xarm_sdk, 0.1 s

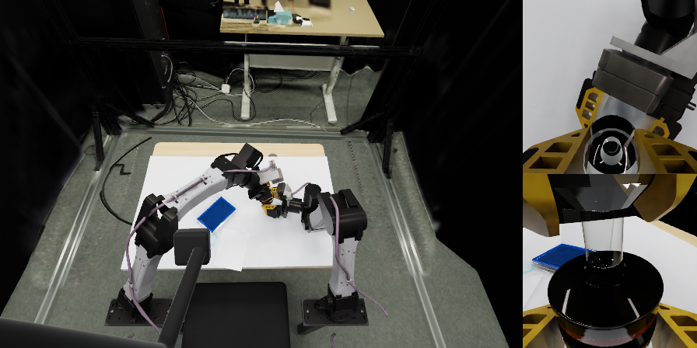R 376 -91 70, 25 96 -10, 97 -25 -4, 53. L 378 -96 145, 13 -62 -77, -98 -22 1, 31. Camera -125 -44 989, 56 -3 -83, 0 -100 3
right.set_servo_cartesian([375.9, -91.0, 69.7, -159.3, -83.8, 54.9])
right.set_gripper_position(477)
left.set_servo_cartesian([377.9, -96.3, 144.7, 179.1, -39.6, -77.0])
left.set_gripper_position(279)

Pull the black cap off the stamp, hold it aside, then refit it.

right.set_servo_cartesian([379.9, -88.8, 71.0, -169.7, -84.6, 65.9])
right.set_gripper_position(106)
left.set_servo_cartesian([378.2, -94.9, 141.5, 179.4, -39.2, -76.6])
left.set_gripper_position(0)
